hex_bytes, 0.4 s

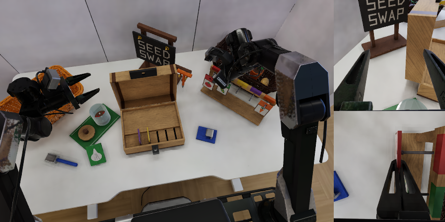R 181 642 465, -35 90 26, 60 1 80, 4. L -250 567 399, 83 6 55, 55 0 -83, 70. Camera 757, 0 89 46, 100 0 0

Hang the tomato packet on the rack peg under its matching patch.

7F6827805800800800FFF800800800800800800475
